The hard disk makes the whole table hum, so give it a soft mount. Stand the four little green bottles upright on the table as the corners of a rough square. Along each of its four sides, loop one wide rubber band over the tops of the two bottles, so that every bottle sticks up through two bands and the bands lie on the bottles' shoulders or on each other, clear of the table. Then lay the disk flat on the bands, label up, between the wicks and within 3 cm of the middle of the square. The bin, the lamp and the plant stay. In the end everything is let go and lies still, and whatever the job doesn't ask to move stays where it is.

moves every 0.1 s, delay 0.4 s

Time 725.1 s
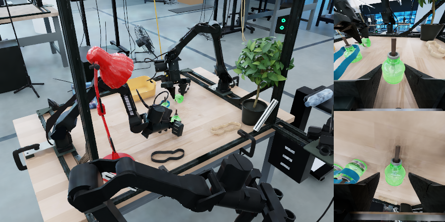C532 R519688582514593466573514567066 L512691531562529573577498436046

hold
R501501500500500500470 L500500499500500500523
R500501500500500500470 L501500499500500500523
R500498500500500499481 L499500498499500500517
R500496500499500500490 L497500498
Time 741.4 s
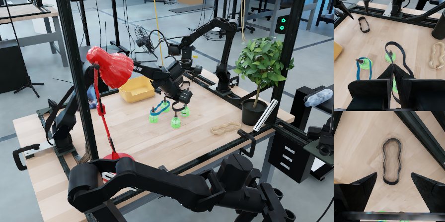C532 R526683621502600503595499468079 L514669542537577552581500441002

hold
hold
hold
R500500502499501499500
R500500503499502498500
R500500503
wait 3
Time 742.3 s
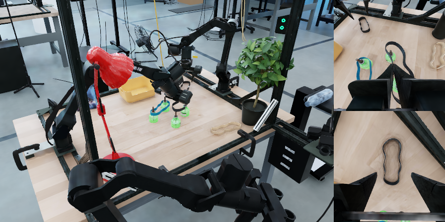C532 R526683622504600502594497467079 L514669542538577552581500441002

hold
R500505500500500500494 L500505501498499499499
R499510501500500500494 L500512501497499498499
R500513501500500500495 L501516500497499497499
R500510501 L500513499497500498499
R499510500 L500512499498499498499
R499511500 L500514499498499499499
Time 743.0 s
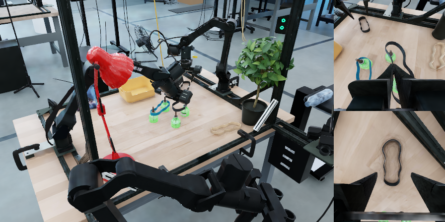C532 R526684622504600502594497466076 L514670542538577551581499442002

R500513501 L500516500498499499499
R500510501 L501512500
R500510500 L501512500
R499512500 L500514499
R500508500 L500510499
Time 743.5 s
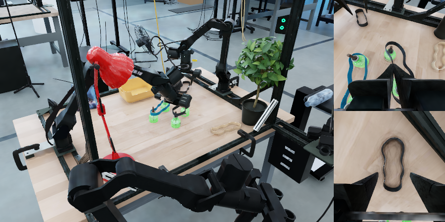C532 R526690623504600502594497466073 L514676542540577549582493444002

R500504500 L500506499
R500503500 L500504500
L500503499
L500502499
R500500500500500500471 L500501499499500500526
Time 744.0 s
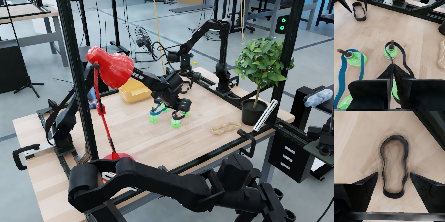C532 R526695623504600502594497466073 L514682542540578549582493444002

R500500500500500500471 L500501500499500500526
R501498500500500500482 L500499500499501500519
R501496500500500500490 L500496500
R500492500500500500490 L500492499
R499489499500500500490 L499488500
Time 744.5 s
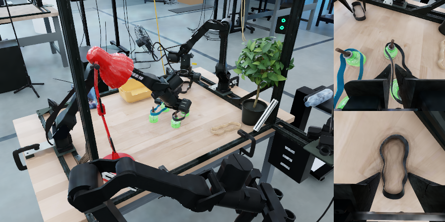C532 R526695623504600502594497466055 L514682542540578548582492444024

R499488497500499500490 L498487500
R499488495500497500490 L497488499
R498489493500494500490 L493490499
R497490490500493501490 L489493500500502501500
R497491488500492501490 L487495501
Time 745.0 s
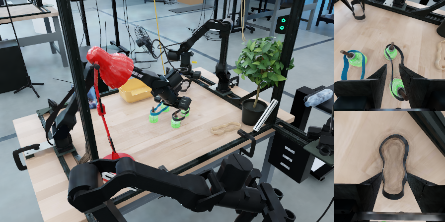C532 R526691622504600502594496467055 L514679542540578548582492444026

R498492489500493500490 L488496500500502501500
R497491489500493500490 L488496500499502501540
R497492489500492500490 L487496500499503501540
R497491488500492500490 L486496500500502501540
R498492489500493500490 L486497500500502501522
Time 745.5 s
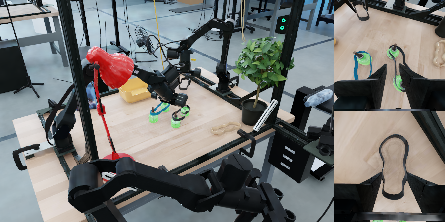C532 R525687617504600502597497478055 L509675543540578547581493442026

R497492489500493500490 L487496500500502501510
R497491489500492501490 L487495500499502501500
R497491488500492501490 L486495500499502501500
R497491489500493500490 L487496500499502502500
R497491488500493500490 L486497500500502502500
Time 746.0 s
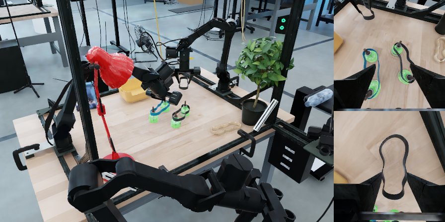C532 R524683612504600502599496490055 L502672543541579545579493440079

R497491488500492500490 L486496500500502501500
R497492488500492500490 L485497500499502501500
R497492489500492500490 L487496500499502501500
R498493488500492500490 L487496499499503502500
R497493488500492500490 L486497500500503502500
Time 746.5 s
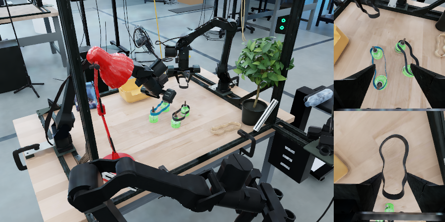C532 R523678606503600503600497504055 L496670544540580544578495437079

R497493487500492500490 L486496500
R497493488500493500490 L487497500499502501500
R498495487500493500490 L487496500
R497496487500492500490 L486496500499502501500
R497497486500492500490 L485496500499502502500
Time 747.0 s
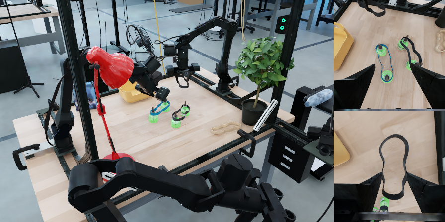C532 R522675600503600503598497517055 L489667544540582542575496434079

R497497487500493500490 L486496500
R497498487500493500490 L487497500500502501500
R497498486500492501490 L486497500500503501500
R497498485500492500490 L486495500499503501500
R497498486500492500490 L487495500
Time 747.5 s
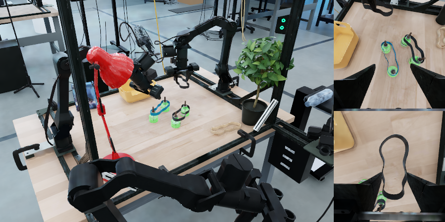C532 R521673594502600504595497530055 L482665545540583540574497433079

R496499487500493500490 L487496500499502501500
R497500486500492500490 L487496500500502502500
R497500485500492500490 L486496500500502502500
R497500486500492500490 L486496500499502501500
R497500487500493500490 L486496500499502501500
